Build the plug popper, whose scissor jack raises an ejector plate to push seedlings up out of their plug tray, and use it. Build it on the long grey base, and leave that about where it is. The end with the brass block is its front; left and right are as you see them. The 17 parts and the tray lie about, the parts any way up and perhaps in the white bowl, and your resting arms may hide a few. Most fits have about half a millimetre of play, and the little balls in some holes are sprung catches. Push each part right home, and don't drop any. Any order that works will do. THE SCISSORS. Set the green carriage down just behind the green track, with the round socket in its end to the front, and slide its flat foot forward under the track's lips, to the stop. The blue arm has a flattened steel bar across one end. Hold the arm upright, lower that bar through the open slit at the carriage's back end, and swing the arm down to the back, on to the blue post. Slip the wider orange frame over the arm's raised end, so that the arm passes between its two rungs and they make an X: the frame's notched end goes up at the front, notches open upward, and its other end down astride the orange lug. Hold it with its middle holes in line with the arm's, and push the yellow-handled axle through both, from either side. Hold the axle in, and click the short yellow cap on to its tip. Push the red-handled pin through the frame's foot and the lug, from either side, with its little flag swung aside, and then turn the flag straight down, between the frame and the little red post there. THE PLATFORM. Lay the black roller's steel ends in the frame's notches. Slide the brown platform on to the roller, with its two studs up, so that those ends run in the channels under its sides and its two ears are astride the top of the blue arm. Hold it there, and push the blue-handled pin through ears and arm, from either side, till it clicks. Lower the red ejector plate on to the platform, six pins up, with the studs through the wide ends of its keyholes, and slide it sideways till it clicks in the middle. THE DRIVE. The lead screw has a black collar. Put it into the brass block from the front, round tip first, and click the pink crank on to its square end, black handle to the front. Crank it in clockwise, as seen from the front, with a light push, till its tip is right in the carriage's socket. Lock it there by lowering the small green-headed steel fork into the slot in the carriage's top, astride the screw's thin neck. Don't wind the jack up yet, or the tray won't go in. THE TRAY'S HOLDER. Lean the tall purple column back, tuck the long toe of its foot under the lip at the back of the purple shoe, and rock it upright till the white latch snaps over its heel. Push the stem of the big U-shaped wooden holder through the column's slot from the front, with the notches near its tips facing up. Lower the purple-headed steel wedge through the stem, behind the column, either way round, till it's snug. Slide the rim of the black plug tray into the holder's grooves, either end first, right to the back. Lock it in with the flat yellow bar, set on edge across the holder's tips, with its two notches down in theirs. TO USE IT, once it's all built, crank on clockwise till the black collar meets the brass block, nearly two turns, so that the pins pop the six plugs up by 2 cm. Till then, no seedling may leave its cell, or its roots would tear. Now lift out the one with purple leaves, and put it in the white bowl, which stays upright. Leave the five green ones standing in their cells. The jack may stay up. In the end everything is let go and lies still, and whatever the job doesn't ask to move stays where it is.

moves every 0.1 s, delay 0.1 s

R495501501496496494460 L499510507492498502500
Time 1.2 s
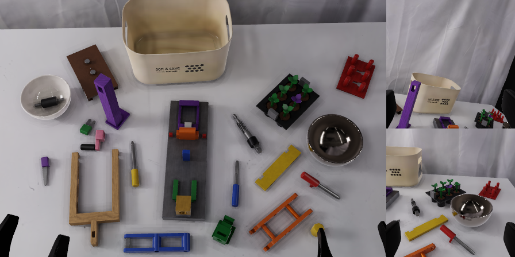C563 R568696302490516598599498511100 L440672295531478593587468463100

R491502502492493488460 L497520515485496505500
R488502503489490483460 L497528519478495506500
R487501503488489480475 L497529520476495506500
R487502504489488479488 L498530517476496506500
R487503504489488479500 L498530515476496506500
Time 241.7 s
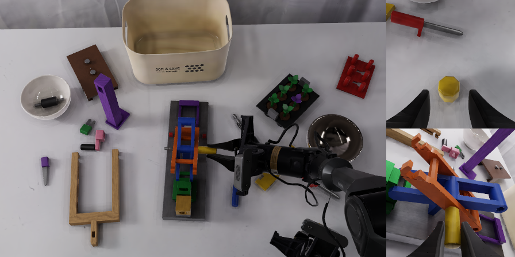C563 R508723350415541533504443582014 L562734309534565568589501455036

L507507510
L506507508
L505506508
L505506508
L505506508
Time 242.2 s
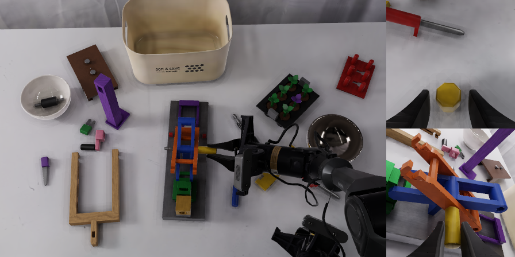C563 R508723350415541533504443582014 L564737311534565568589500455036

L505504507
L503502506
L503500504
L502499504
L502499504
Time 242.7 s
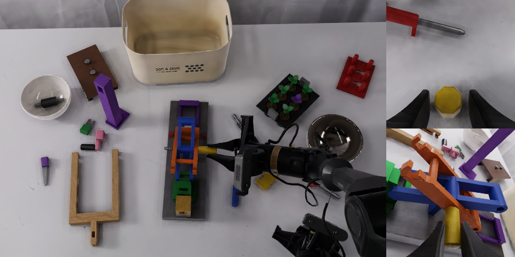C563 R508723350415541533504443582014 L564739312534565568589501455036

L502499503
L502499503
L502499503
L502499503
L502499503
L501499503
L501499502
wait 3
L500499501501501500465
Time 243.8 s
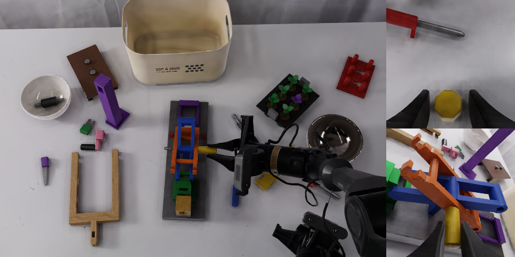C563 R508723350415541533504443582014 L565739313535565568589500455036

L500499501501501500465
L500499501500501500479
L499500500500500500480
L498501500500500500480
L498501500
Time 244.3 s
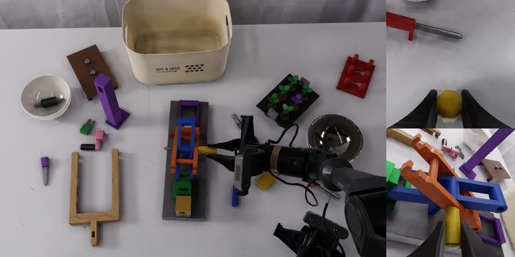C563 R508723350415541533504443582014 L565739313536564568588500453021

hold
hold
hold
hold
hold
hold
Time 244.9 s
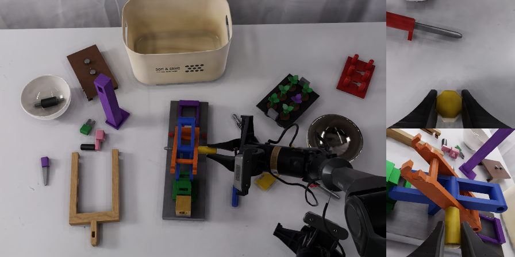C563 R508723350415541533504443582014 L565739313536564568588500453021

hold
hold
hold
L493487496
R499499500 L487474491
L487468489
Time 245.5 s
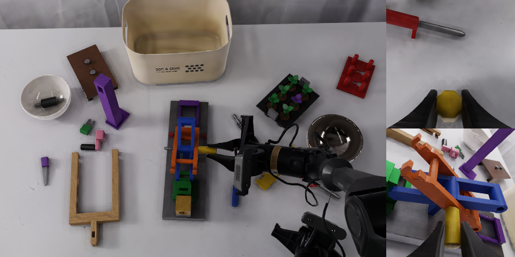C563 R508723350415541533504443582014 L563738313535565568589500453021

L480469489
L472475487
L465481486
L464482487
L465482487
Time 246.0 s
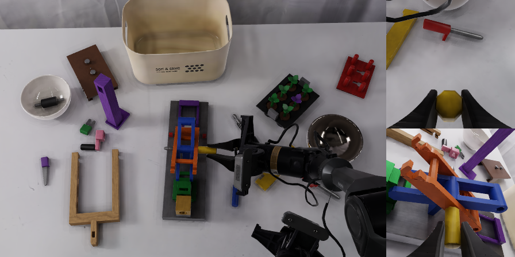C563 R508723350415541533504443582014 L551727310534565568589501455022

L464482487
L475487490
L475488493500499499490
L471487495
L464486496500498499490
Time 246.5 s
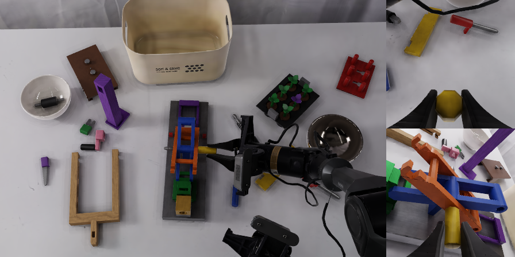C563 R508723350415541533504443582014 L538721306535564568589500455022

L474488498
L474488503501497499490
L470488508501495500490
L462486511501493500490
L471489510501494500490
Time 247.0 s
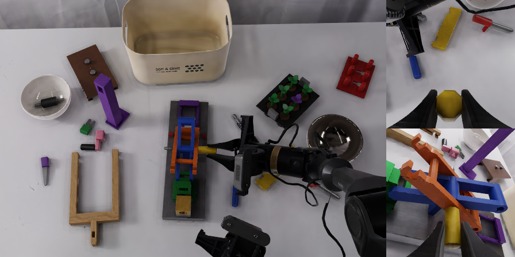C563 R508723350415542533504443582014 L525716305533564569591499458022

L469489512501493500490
L466488514501492501490
L460486517501491501490
L469490513501493501490
L468495514499491501490
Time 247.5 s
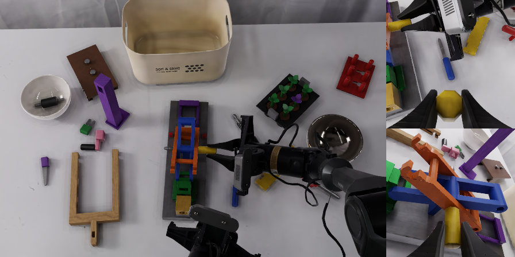C563 R508723350415542533504443582014 L512711310528564572594497466022

L464499516497488502490
L464500516496488502490
L464507517493485503490
L466514516489482503490
L466519515487480503490
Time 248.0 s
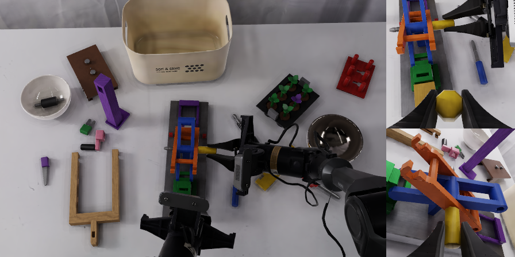C563 R508723350415542533504443582014 L499711315517568571598496481022

L468520513485479502490
L471521510485479501490
L473522508484480500490
L475521505484480499490
L477520504483481499490
